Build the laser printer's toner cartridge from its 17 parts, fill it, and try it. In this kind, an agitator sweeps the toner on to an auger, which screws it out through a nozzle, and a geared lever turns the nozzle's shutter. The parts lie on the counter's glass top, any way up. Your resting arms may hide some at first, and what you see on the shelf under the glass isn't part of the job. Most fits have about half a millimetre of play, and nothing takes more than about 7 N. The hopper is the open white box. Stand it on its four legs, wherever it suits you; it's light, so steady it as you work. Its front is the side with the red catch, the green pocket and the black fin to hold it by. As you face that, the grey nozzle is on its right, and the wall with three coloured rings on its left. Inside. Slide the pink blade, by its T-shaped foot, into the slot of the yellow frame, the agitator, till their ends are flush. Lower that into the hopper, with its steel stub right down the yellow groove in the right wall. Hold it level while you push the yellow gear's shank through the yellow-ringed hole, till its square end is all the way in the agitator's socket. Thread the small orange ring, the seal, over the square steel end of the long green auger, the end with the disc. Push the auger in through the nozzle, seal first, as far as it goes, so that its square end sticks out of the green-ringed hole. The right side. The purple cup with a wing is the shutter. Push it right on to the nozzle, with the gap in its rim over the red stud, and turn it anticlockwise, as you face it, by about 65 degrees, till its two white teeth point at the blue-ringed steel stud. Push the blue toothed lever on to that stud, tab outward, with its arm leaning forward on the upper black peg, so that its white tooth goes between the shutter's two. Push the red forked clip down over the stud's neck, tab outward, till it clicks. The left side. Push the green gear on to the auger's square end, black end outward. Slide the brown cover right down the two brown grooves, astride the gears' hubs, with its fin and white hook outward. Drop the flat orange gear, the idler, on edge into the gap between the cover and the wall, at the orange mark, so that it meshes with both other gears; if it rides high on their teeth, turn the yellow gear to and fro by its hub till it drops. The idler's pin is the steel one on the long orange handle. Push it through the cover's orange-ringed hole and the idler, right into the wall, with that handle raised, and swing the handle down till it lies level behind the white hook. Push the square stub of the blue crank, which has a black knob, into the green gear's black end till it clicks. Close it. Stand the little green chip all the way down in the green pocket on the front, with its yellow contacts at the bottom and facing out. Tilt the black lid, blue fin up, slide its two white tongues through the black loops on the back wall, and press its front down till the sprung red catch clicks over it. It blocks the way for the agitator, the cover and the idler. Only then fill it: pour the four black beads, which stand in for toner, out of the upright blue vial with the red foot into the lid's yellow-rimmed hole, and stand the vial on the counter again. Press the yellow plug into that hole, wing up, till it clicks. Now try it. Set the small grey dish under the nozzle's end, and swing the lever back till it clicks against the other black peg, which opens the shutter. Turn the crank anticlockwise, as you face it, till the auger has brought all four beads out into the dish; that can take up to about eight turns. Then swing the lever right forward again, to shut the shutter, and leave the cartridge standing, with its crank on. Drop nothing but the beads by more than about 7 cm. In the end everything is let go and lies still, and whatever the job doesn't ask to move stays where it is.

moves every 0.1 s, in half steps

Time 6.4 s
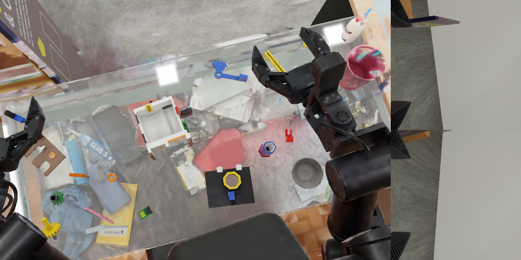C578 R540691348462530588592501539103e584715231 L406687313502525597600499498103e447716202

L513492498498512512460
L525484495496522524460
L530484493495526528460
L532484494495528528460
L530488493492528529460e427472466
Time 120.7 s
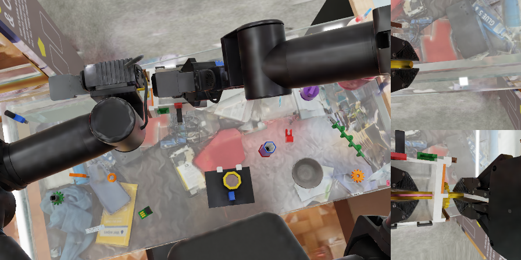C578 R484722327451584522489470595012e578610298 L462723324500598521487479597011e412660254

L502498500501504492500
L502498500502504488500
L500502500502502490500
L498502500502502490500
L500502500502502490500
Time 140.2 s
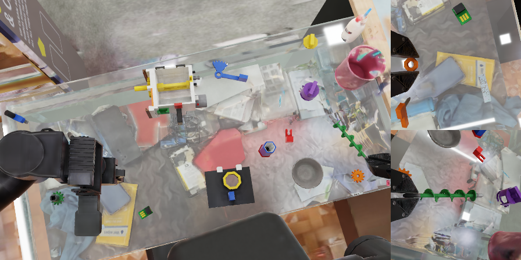C578 R605732284454585528577522560007e629663187 L449735271500600497400500498021e390653222

R486430512504490513495 L501438518512508490490
R475436516504484523495 L503442529521516484490
R474446519503484529495 L505452527524518482490
R472450519504482531495 L503460529526516482490
R472454519504482531495 L503464527524516480490
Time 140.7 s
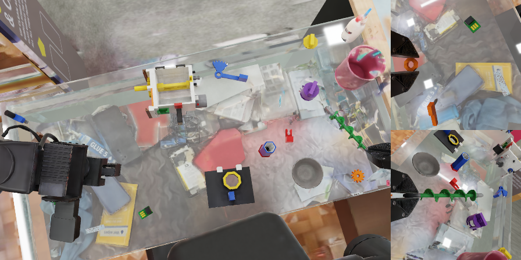C578 R597716287431570521560537571007e633664192 L451723277516598514402514515021e388649215

R470456519502482531495 L503464525522518480490
R468454518502482531495 L503466525522518482490
R466454518504482531495 L501466525522516482490
R466456518504482531495 L504466521522518482490
R466458518503480529495 L504466521524518482490
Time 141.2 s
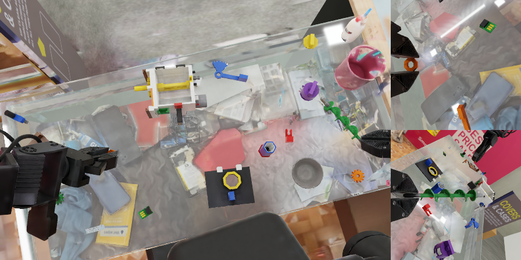C578 R589704291412546509534549581007e637667203 L453714283537588529410526536021e387646206

R462466519501476527495 L508468522522518480490
R460470519501472525495 L508472522522516482490
R458478518502468521495 L510474522522516482490
R455484520503466517495 L513476519520518481490
R455492520501466515495 L515480519520518481490
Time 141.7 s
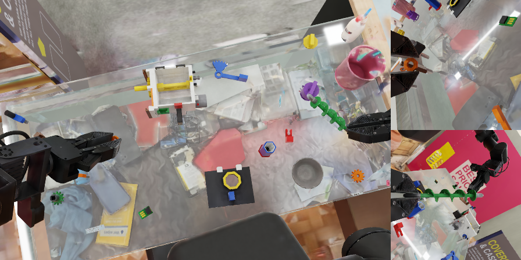C578 R578697295405527485501551586007e641667222 L457707290557573538423531556021e386645198

R455496520502464513495 L516482521522518482490
R454500520502462509495e514454610 L519486518520518481490
R453502522503462505495e508434620 L521488518520518481490
R451508521502462498495 L522492523520518481490
R449508521503462494495 L525496521518518481490
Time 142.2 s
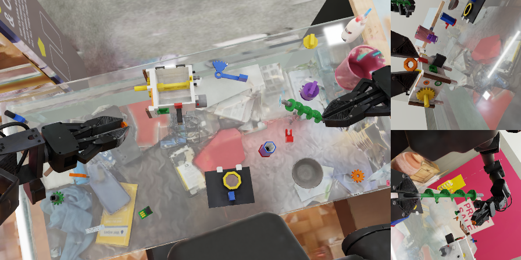C578 R565694301413520456468545583007e641653251 L462702297575553539440529575021e386647197

R448510525505464485495 L528498522518518479490
R445526522503462474495e403378659 L530500524520518479490
R441530513502464470495e410442609 L534504525520520481490
R439516519503472472495 L536504525518520481490
R436510525508480469495 L536504527518518481490
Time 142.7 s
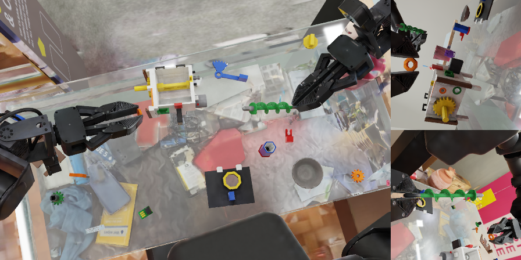C578 R550697308434539436456549575007e622626282 L471700304589531533459522589021e387654205

R436510528510486467495 L536506525518518481490e516558546
R458506516506492479495 L524506515510512488490e513544529
R456504518508500479495 L525506517511510486490
R448512525510506471495 L528500522517516483490
R459502515508500479495 L523502517512512488490
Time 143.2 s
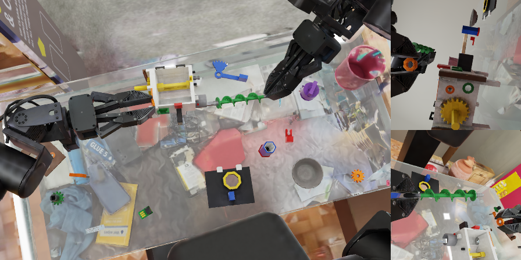C578 R538699314446557438467553578007e608616290 L477701309596515524474513596021e391665215

R465504512508504481495 L521504516510510490490
R464510516508510479495 L521500518512512488490
R465506514508508481495 L523502519512510488490
R480504506504504489495 L514500511507506493490
R485504505504502491495 L511500508505506495490
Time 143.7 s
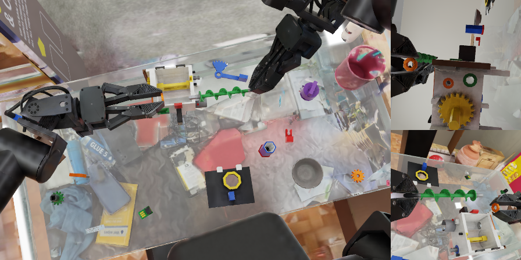C578 R531700318451568445479552583007e600610291 L482701312598505517482506598021e396672223

R482506507504504489495 L510498510507506493490
R480504506504504491495 L512498510507506493490
R485504503503504493495 L511500508505504495490
R487504504503504493495 L507498507505504497490
R487502504501502492495 L507498507505504497490
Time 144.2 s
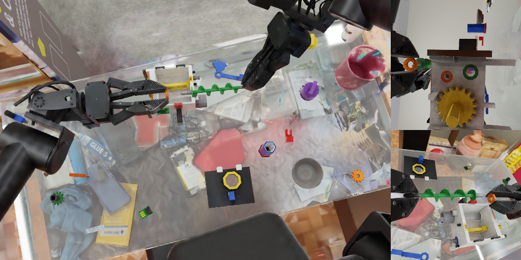C578 R527701319454573450487551585007e595607292 L484701314599500513487502599021e400676227

R487504504501502492495 L506498509505504495490
R489506504503502493495 L507498505505504495490
R494504501 L503500505
L500498502
hold
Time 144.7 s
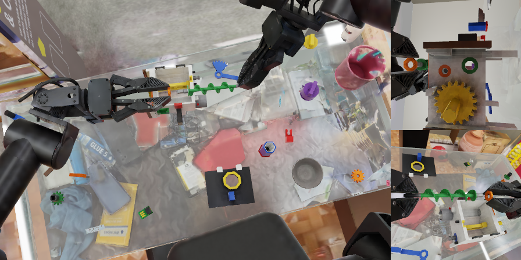C578 R525702320456575451489550586007e592606292 L485701315599497511489499599021e402678229

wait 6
L508502500500504500490
L516502499502506500490
L516502501
L512500502502502498490
L510502502
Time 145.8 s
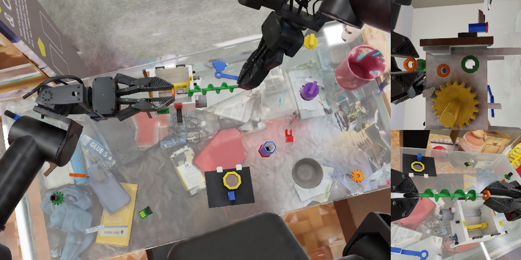C578 R525702320456576451490550586007e592606292 L488701315600496508492498600021e403679231

L512502502
L512502502
L512502502
L512502500
L508500501
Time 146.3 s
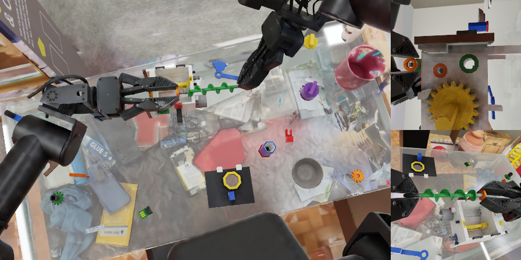C578 R525702320456576451490550586007e592606292 L490701315600496508492498600021e404679232

L504500501
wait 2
L510500502498500502490
L516500503
L516498501500498502490
L514498503
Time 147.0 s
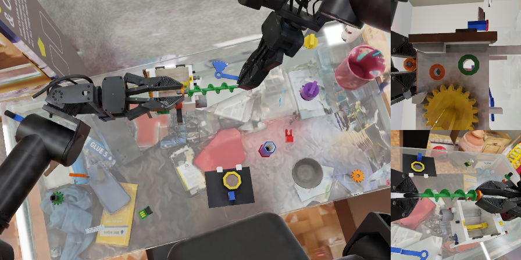C578 R525702320456576451490550586007e592606292 L493701316600497509491499600021e404679232

L512498502498498502490
L512498502497498504490
L508498501
L504496501
L502496500
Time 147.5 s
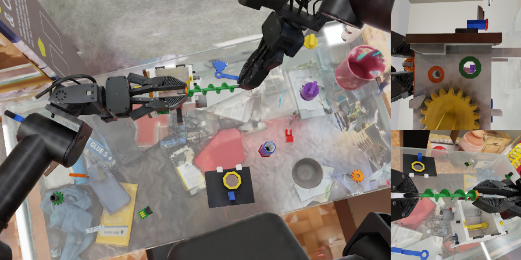C578 R525702320457576451490550586007e592606292 L495701316599499510490501599021e404678232

L502496500
L502496500
L502496500
L502496500
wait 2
L502498500500500498514
L502498500500500500511
L502500500500500500509
hold
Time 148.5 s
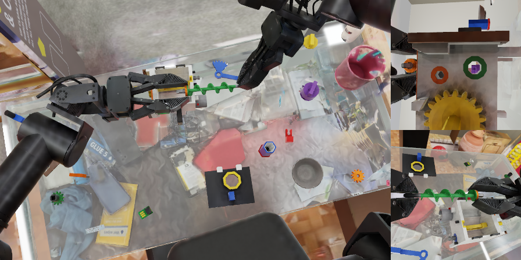C578 R525702320456576451489550586007e592606292 L496700316600498510490500600031e403678232

L496504501
L496506501
L496506501
L496506501
L494506501
L496506501
L496506501
L496506501
L496506501
L496504501
L496504501
L498504502
L498504502
L498504500
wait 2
R506502501 L468502496
R512506502 L440502493
R512508502 L434498496488494500500
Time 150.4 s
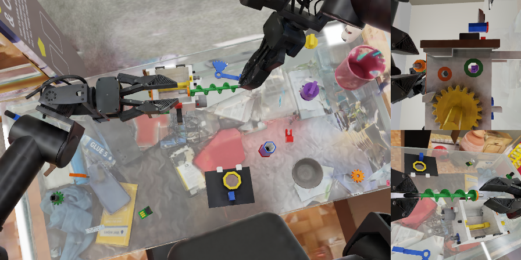C578 R526702320457576451489550586007e593606292 L488700315599498510490502599031e402677230

R512508502 L446494496476492497500
R514508503 L467490494468492498500
R514508503 L482486497464490497500
R514508503 L489484496464490497500
R512508502 L489488496464492497500
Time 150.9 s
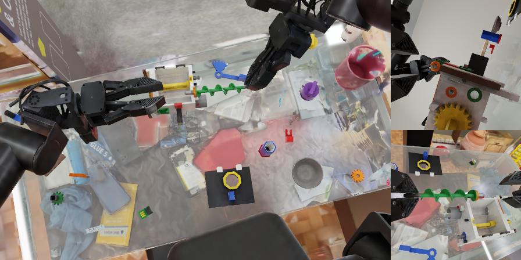C578 R530704320457576451489550586007e594607292 L482698314598500519482533593031e396671224

R512508502498502500495 L489486496464492497500
R514508503 L490486498464490497500
R513508505 L488484498466490498500
R513508505 L488484498466490498500
R513508505 L488484498464490495500
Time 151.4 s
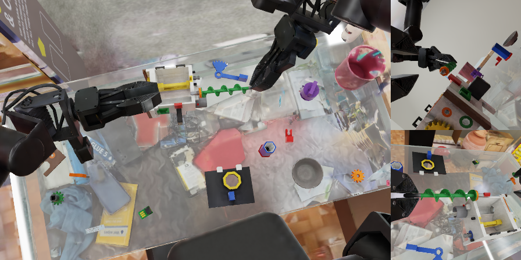C578 R533706321457576451490550586007e596608292 L480694314596504527477563574031e393665221

R514508503 L488484498464490495500
R514508503 L488484498464490497500
R514508503 L488482500466490498500
R514508503 L488484500466492498500
R511508504 L488486498464492497500
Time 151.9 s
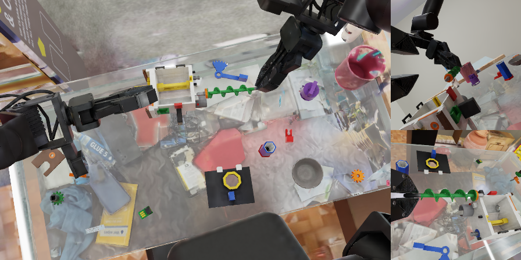C578 R536708321457576451490550586007e598609292 L478691313594511533474585546031e391660219

R511508504 L485490501464490497500
R513508505 L485494501466490498500
R513508505 L488498500464490497500
R514508503498502500495 L488500498464490495500e499502496
R514508503 L486504497464490495500e499504496
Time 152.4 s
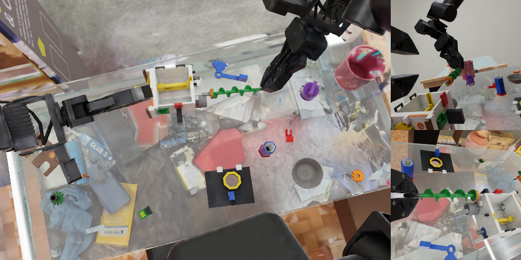C578 R539710321457575450490551585007e599611292 L476690312591519536475596512031e390658219

R513510505 L488508498462488497500
R513510505 L488512498464490497500
R514508503 L487510495464490497500
R514508503 L488514498462490497500
R513510505 L488516498464490495500
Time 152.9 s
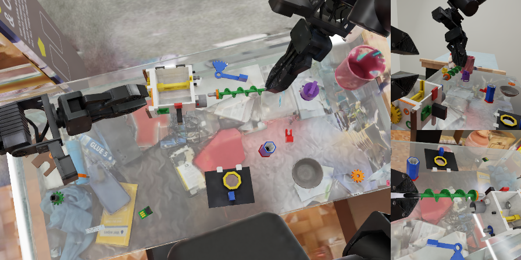C578 R542713322457575450491551585007e600612292 L473692312589528536479595476031e390658219

R511510504 L488522498464490495500
R512510502 L489524496464490497500
R510512502 L488524498464490497500
R509514504 L491524496462490497500
R509514504 L491528494462490497500
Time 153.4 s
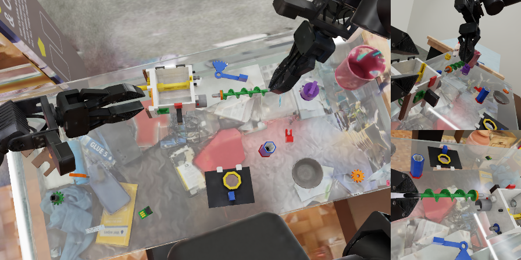C578 R545715322457575450491551585007e601614293 L471698311587537533486581444031e390657218

R507514503 L491530492464492495500
R506514503 L491530494464492495500
R506516503 L491532496464490497500
R504516503 L493530497464490497500e501512494
R504516501 L493528495462490495500e503512496
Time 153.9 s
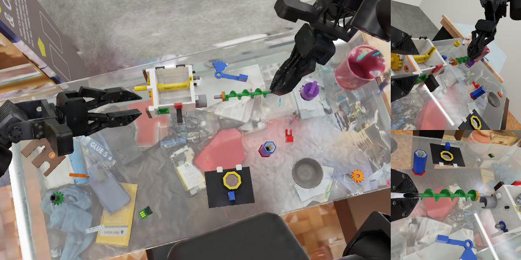C578 R546719322457575450491551585007e601616294 L468706310586544527495558419031e390658217

R502516502 L493530493462490495500
R502516502 L493532493462492497500
R502516502e505520505 L495528495464492495500
R500516502e505518505 L494528497464490495500
R497510504 L496518497480494498500
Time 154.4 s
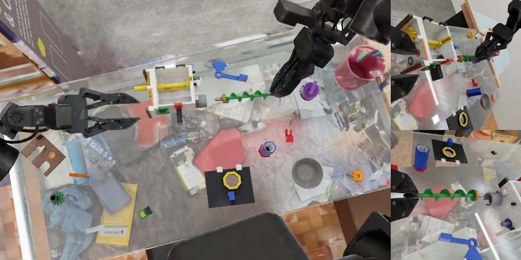C578 R547723322457575450491552585007e602619294 L467714309586548518504529404031e390659218

R497508504 L496512499484496499500
R497508504 L494516499478494498500
R500510502 L494518499478494498500
R500506502 L496510499488498498500
R497504504 L498508500490498498500
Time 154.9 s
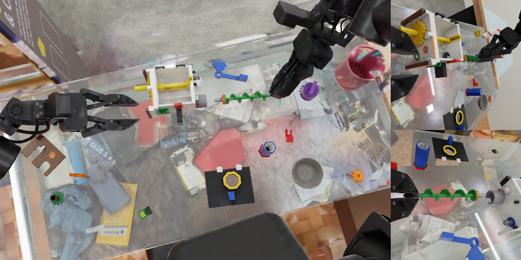C578 R547725322457575450491552585007e602621295 L466717308586549514508514401031e391660220

R497506504 L496510499484496499500
R497506504 L496514499482496499500
R500506502 L496512501484496497500
R498506502 L498510500488496498500
R497504504 L498506500494498501500
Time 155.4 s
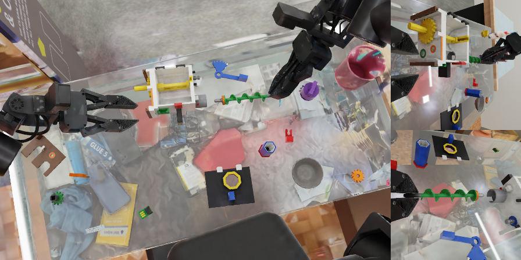C578 R547726322457575450491552585007e601621295 L465720308586550511512501401031e392660222

R499500504
Le501508496
Le501508496
hold
hold
